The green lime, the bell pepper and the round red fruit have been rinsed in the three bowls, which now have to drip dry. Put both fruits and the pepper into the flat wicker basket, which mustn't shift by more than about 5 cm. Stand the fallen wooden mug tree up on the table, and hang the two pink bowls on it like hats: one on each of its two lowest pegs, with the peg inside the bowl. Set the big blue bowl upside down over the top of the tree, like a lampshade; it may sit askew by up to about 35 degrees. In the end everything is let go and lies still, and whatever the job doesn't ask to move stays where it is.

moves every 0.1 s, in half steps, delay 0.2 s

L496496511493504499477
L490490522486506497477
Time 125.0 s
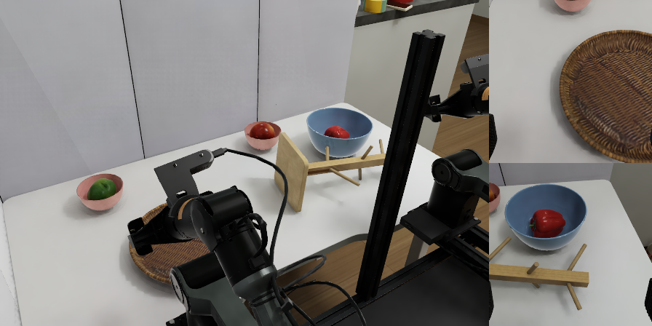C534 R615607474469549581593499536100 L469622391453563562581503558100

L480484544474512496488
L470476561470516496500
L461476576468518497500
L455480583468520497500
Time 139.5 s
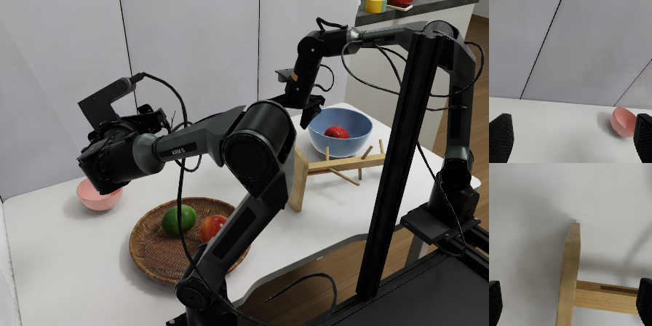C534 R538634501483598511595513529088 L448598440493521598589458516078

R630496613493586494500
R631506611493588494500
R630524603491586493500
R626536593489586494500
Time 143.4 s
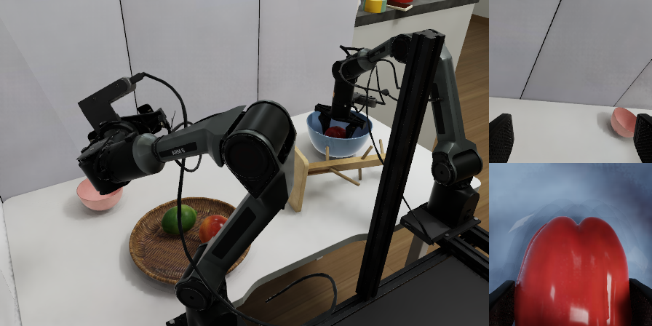C534 R578668539500600507577505436069 L448598440493521598589458516078

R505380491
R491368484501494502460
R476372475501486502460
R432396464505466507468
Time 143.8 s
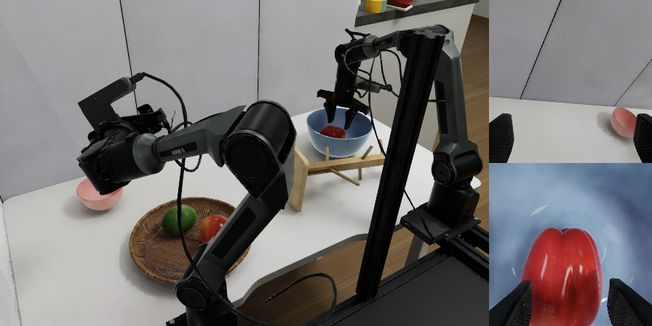C534 R578650539500600509576506435032 L448598440493521598589458516078

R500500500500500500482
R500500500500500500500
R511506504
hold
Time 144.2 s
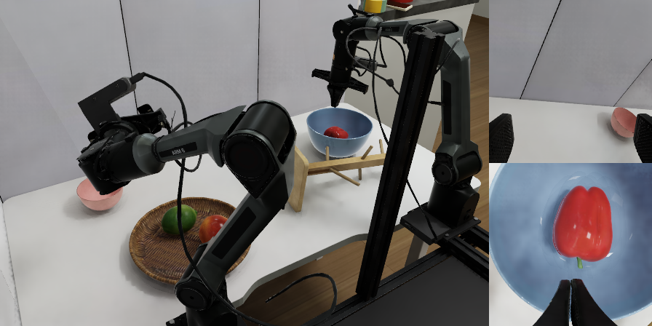C534 R574640537498599511580508441000 L448598440493521598589458516078

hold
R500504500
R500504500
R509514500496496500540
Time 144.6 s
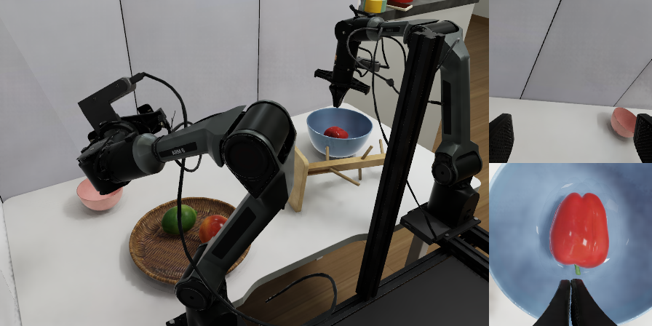C534 R574639538498599511580508440000 L448598440493521598589458516078

R519524503493492499540
R523530503493490499540
R524534500490492498540
R513528499491496500540
R505520498494500501526
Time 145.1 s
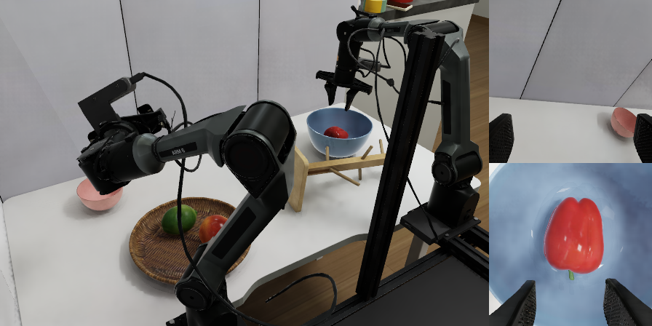C534 R577641538499600509583506445059 L448598440493521598589458516078

R501514497496500502510
R499512498
R499512498
R501512497
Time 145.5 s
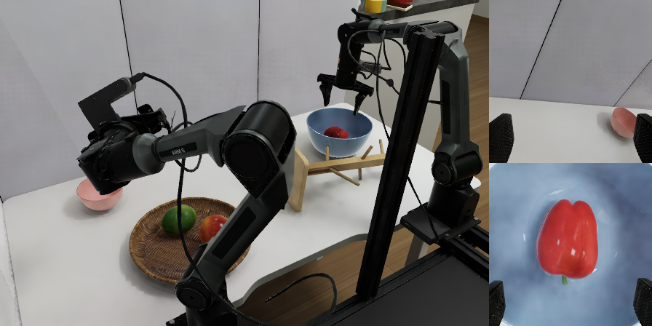C534 R578642538499600508584505446084 L448598440493521598589458516078

R501510497
R500508500
R499504503
hold
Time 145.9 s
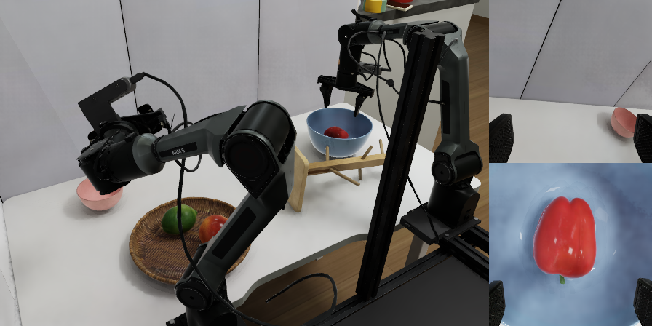C534 R578644537499600506584504445085 L448598440493521598589458516078

hold
hold
hold
hold
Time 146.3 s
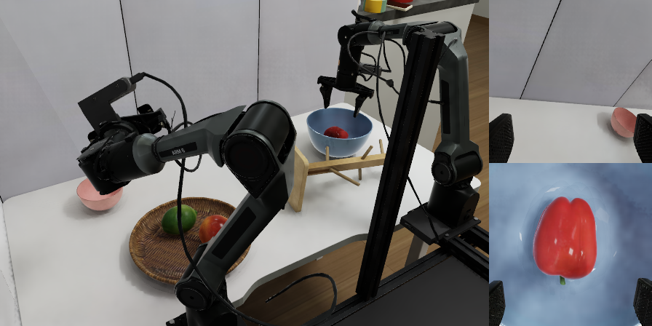C534 R578644538499600506584504445085 L448598440493521598589458516078

R499518503
R500536504
R501566506
R501586508500502500500
R500596509
R498596510
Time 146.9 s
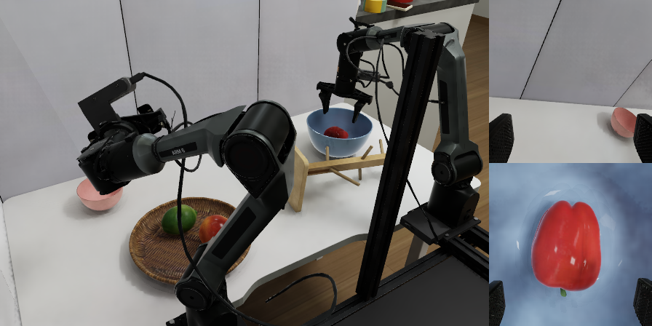C534 R578653538499600506584504445085 L448598440493521598589458516078

R498582510
R500570509
R501548506
R501532506
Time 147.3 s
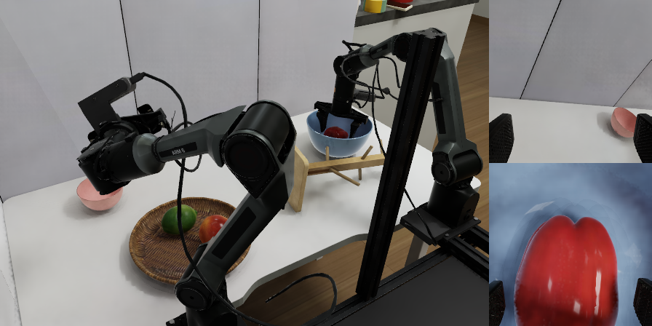C534 R577668539499600506584504445085 L448598440493521598589458516078

R502514504
R502504504
R503500501500502500460
R503498501500502500460
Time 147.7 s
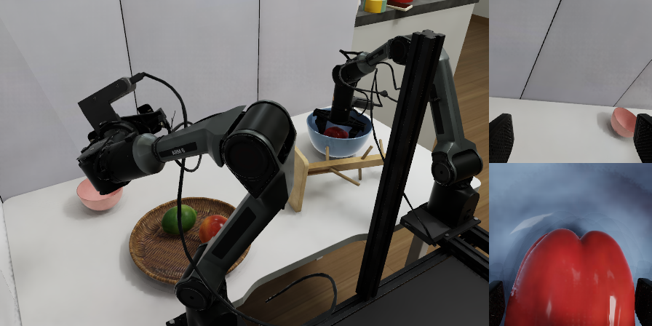C534 R577672540498600506584505445085 L448598440493521598589458516078

R504498500500502500460
R503498501500502500460
R502496499500500500460
R500492500500500500460
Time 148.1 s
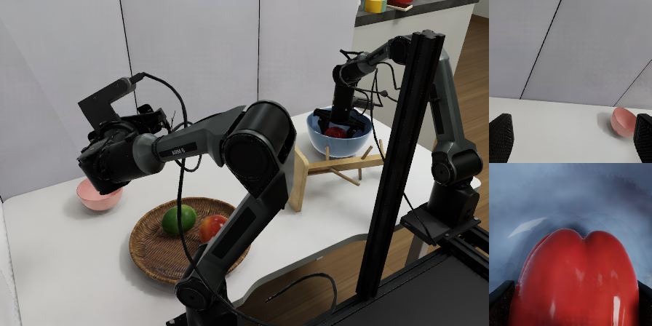C534 R578672540498600506583505445069 L448598440493521598589458516078

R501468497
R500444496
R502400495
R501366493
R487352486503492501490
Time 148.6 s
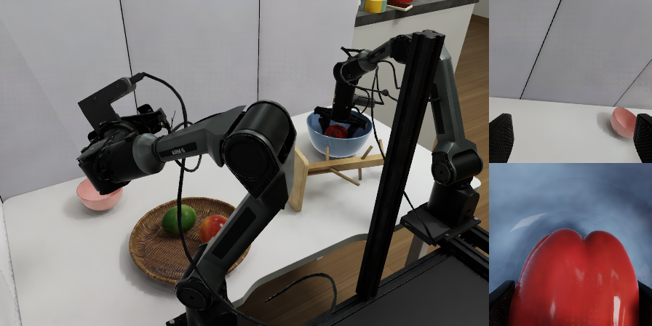C534 R578666539499600506583504445069 L448598440493521598589458516078

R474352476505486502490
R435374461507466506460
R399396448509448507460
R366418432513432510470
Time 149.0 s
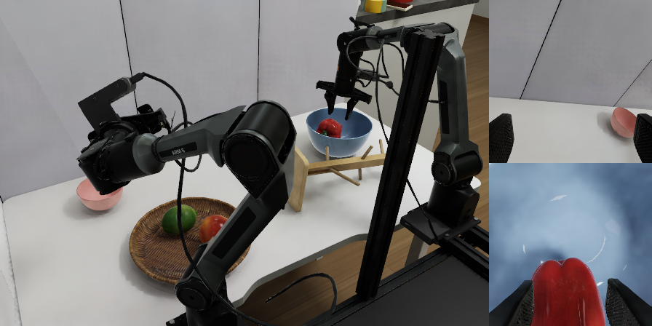C534 R575644538497600509586507449030 L448598440493521598589458516078

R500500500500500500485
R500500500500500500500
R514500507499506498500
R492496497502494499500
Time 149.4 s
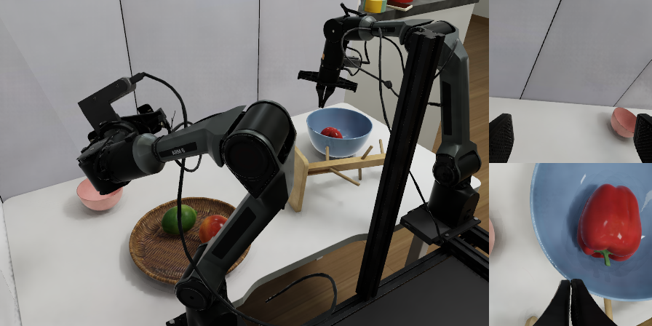C534 R566638534493599511592511462000 L448598440493521598589458516078

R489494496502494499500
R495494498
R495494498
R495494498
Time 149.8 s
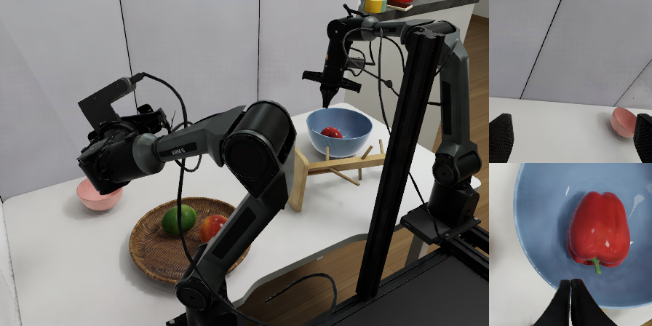C534 R565638534493599511592511463000 L448598440493521598589458516078

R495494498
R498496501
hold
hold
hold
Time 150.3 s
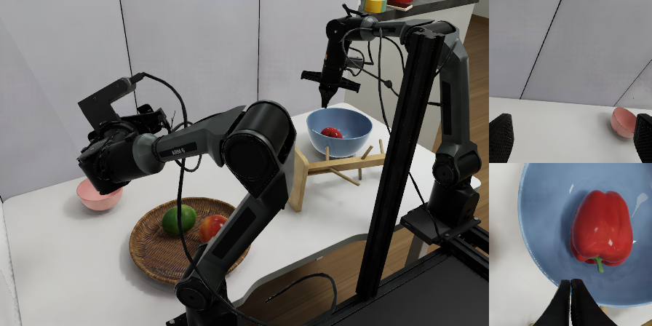C534 R564637534493599511593511465000 L448598440493521598589458516078

hold
R507510497497498497540
R512522493493498494540
R521542489487496490540
R532562484481496486540
R534564483481496486540
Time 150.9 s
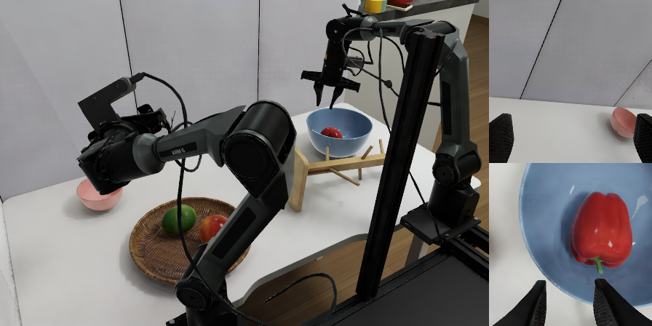C534 R564638534493599511594510467044 L448598440493521598589458516078

R530554485482498488528
R522534490488500492512
R515518494494500496500
R511512495
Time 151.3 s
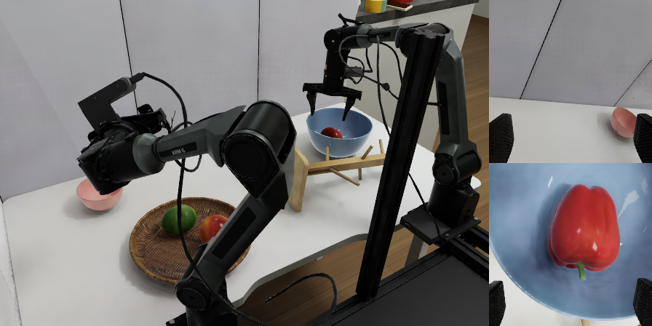C534 R568646531499600503595502469086 L448598440493521598589458516078

R509510496
R507508497
R508508499
R508506499
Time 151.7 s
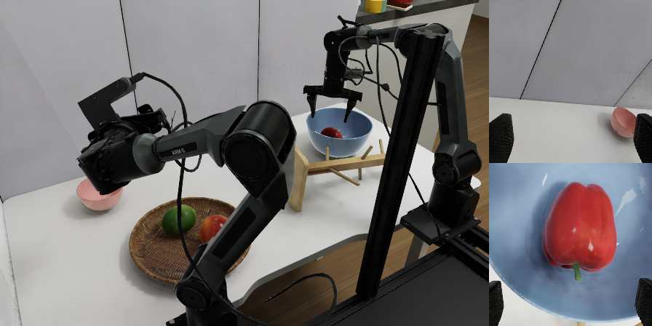C534 R568646531499600502595501470086 L448598440493521598589458516078

R506506499
R502504499
hold
hold
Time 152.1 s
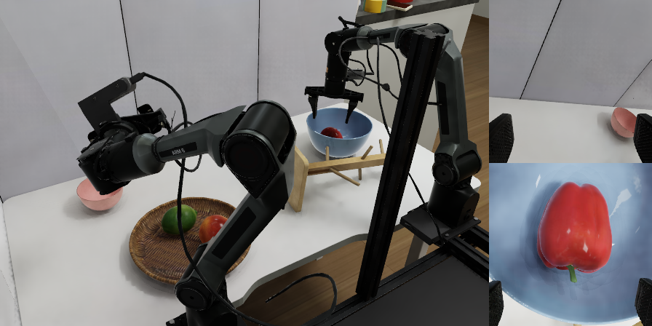C534 R569647531500600501595500469086 L448598440493521598589458516078

hold
R503514501498502501500
R505526502
R510546502497506499500
R511560504498506501500
R507568506499506503500
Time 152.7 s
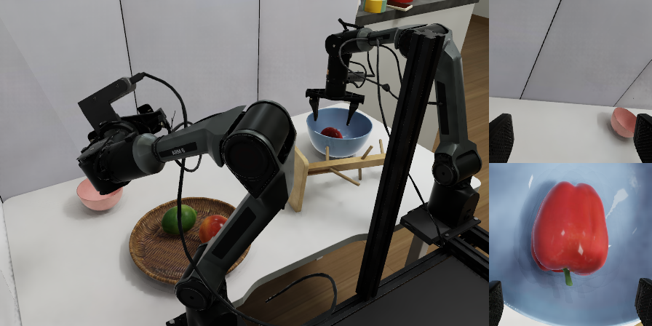C534 R571651530501600499595499468086 L448598440493521598589458516078

R502570505
R498564505
R493560505
R493550503
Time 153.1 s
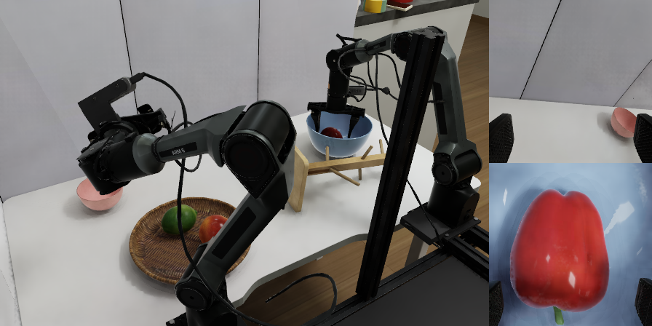C534 R573662531501600498594498466086 L448598440493521598589458516078

R493542503
R495530502
R495520502
R496512502
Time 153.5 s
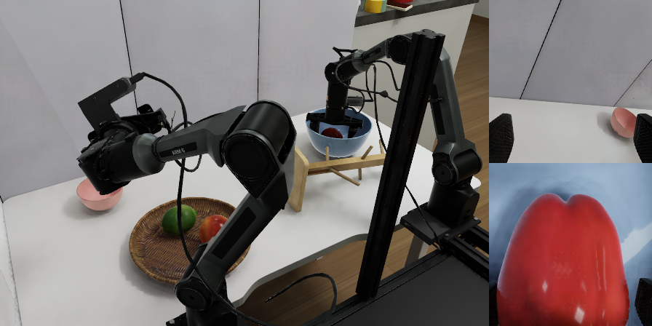C534 R572670531501600499594499467086 L448598440493521598589458516078

R496508502
R496504500
R496502500
R496500500500502500460
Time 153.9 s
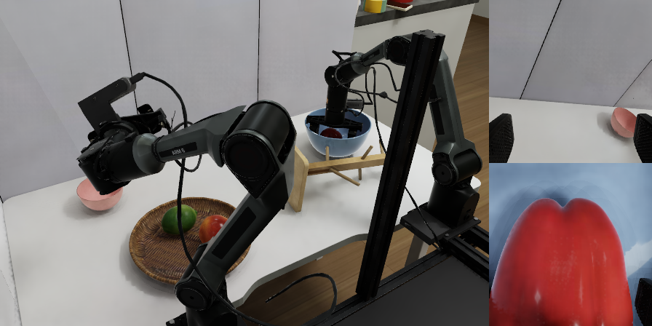C534 R572671531501600499594499466087 L448598440493521598589458516078

R496500500500502500460
R496500500500502500460
R498500501500502500460
R498500501500502500460
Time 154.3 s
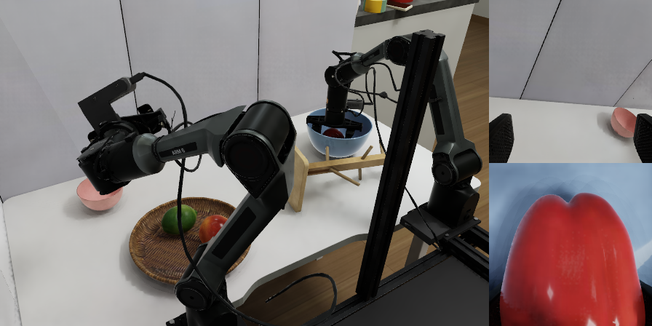C534 R572671531501600499594499466072 L448598440493521598589458516078

R498500501500500500460
hold
hold
hold
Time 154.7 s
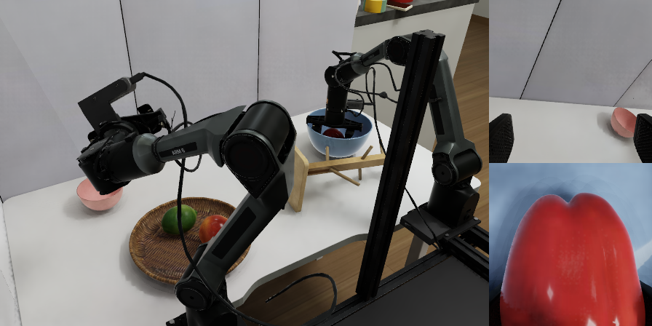C534 R572671531501600499594499465072 L448598440493521598589458516078

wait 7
R498492501
R498486501
R498476501
R501468497
R501470497
R499472498
R499478498
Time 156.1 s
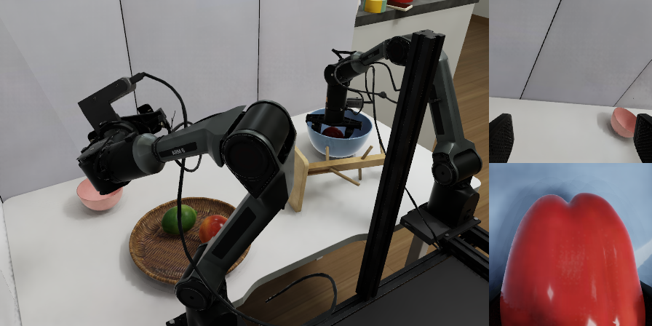C534 R572669531501600498594498465072 L448598440493521598589458516078

R499484498
R499486498
R499486498
R499486498
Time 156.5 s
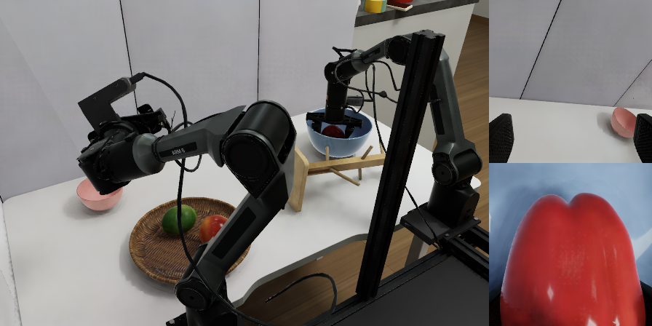C534 R572669531501600499594499465072 L448598440493521598589458516078

R499486498
R499486498
R499488498
R499492498
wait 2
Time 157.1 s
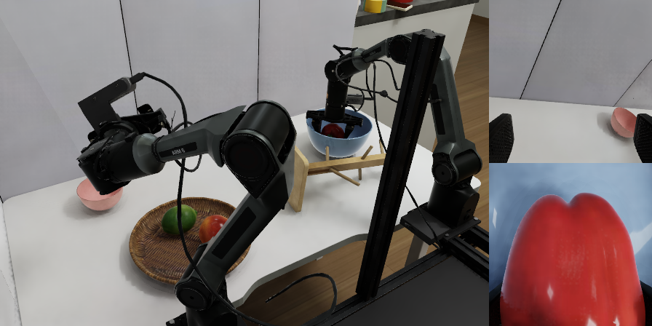C534 R572667531501600499594499465072 L448598440493521598589458516078

hold
hold
R501480502503502503490
R502460504506502504490
R504430505509500505490
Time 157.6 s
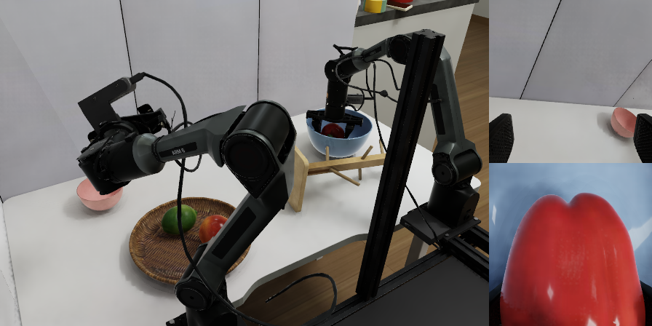C534 R572666531500600499594500465072 L448598440493521598589458516078

R507410506509500507490
R500400504511498506490
R494398507511494506490
R460410498511480506490
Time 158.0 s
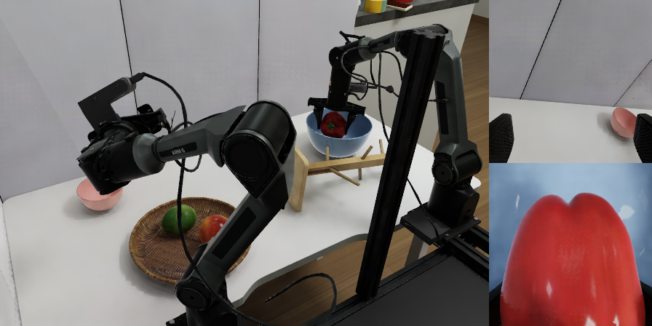C534 R572652532497600505594505465072 L448598440493521598589458516078

R426422486511464506490
R382442464511446506490
R352456451511434506490
R341472436509430507490
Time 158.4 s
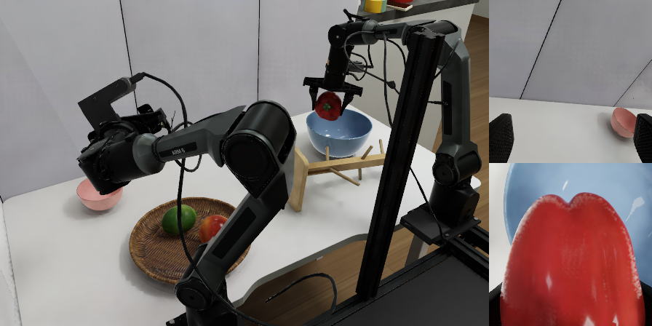C534 R561638531491599511598511481072 L448598440493521598589458516078

R340490428507430506490
R348506416506432504490
R353514409507432501490
R362518399507432501490
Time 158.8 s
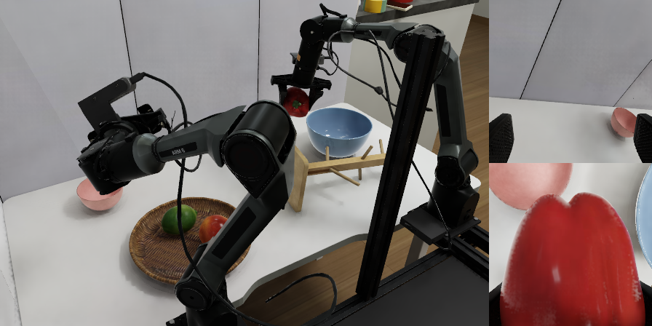C534 R534633519482598511597516521072 L448598440493521598589458516078

R368522392507432501490
R379524383509432500490
R385526376509432500490
R394526367510432502490
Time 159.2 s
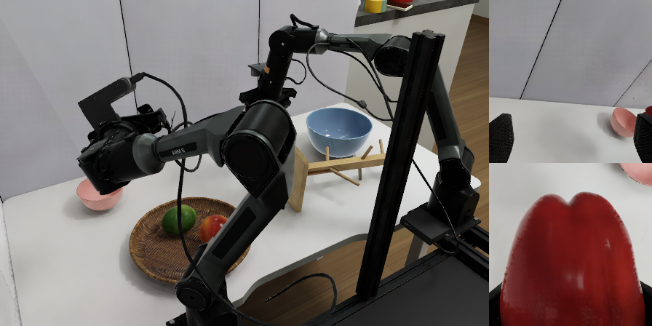C534 R511635500477597507581515557072 L448598440493521598589458516078

R401526362512432503490
R407526357513432505490
R412524353514432507490
R419526350515432509490
